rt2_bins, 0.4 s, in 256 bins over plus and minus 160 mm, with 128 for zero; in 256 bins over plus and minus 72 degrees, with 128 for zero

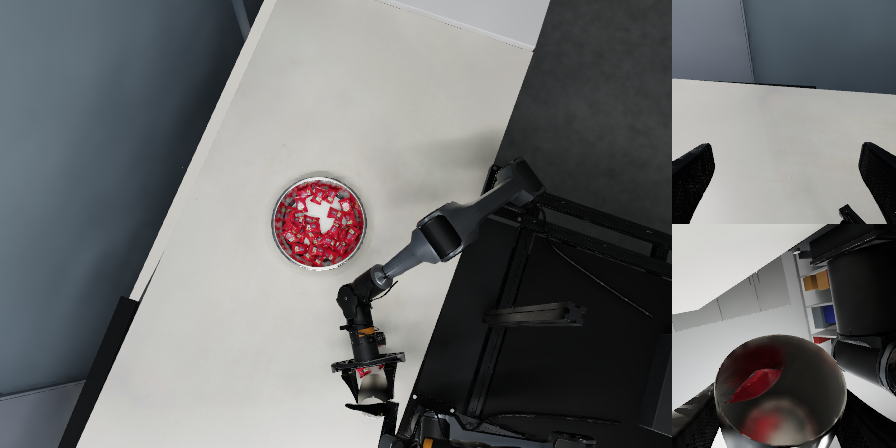R 147 263 116, -53 84 -14, -83 -49 26, 69. L 190 335 339, 92 12 -37, 13 -99 -1, 100. Camera 282 164 1463, 6 -16 -98, -93 -35 0

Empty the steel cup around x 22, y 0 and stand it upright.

0 128 128 128 128 128 128 105 128 128 128 128 128 128 0
